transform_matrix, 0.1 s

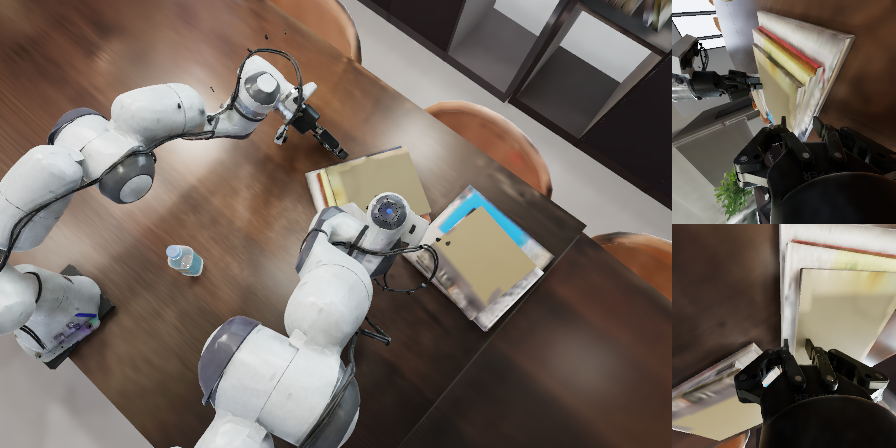R 674 -190 58, 26 8 -96, 53 82 21, 34. L 752 27 54, 4 -91 -41, 28 40 -87, 51. Camera 300 -326 1198, 24 20 -95, 64 -77 0
right matrix: -0.807 0.531 0.257 0.674 0.565 0.821 0.077 -0.190 -0.170 0.208 -0.963 0.058; gripper: 0.034
left matrix: -0.960 0.279 0.037 0.752 0.082 0.403 -0.911 0.027 -0.269 -0.871 -0.410 0.054; gripper: 0.051

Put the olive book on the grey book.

right matrix: -0.801 0.540 0.258 0.682 0.575 0.815 0.078 -0.190 -0.168 0.211 -0.963 0.055
left matrix: -0.961 0.274 0.035 0.750 0.086 0.417 -0.905 0.029 -0.262 -0.867 -0.424 0.042
